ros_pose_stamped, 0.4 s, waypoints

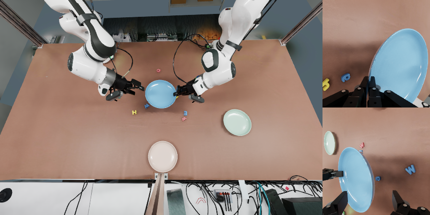R 484 -119 269, -2 61 -79, 1 -79 -61, 79. L 470 105 197, 0 -68 -73, 2 -73 68, 6. Camera 828 32 935, -34 -3 -94, 0 100 -3
right_pose: {position: {x: 0.4841, y: -0.1194, z: 0.2694}, orientation: {x: -0.946, y: -0.006, z: 0.006, w: 0.325}}
right_gripper: {position: 0.0791}
left_pose: {position: {x: 0.4701, y: 0.1050, z: 0.1975}, orientation: {x: 0.930, y: 0.012, z: -0.004, w: 0.368}}
left_gripper: {position: 0.0059}

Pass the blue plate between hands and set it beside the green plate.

right_pose: {position: {x: 0.4718, y: -0.1604, z: 0.3159}, orientation: {x: -0.948, y: -0.012, z: 0.003, w: 0.317}}
right_gripper: {position: 0.0890}
left_pose: {position: {x: 0.4774, y: 0.2133, z: 0.1968}, orientation: {x: 0.938, y: 0.013, z: -0.003, w: 0.347}}
left_gripper: {position: 0.0004}
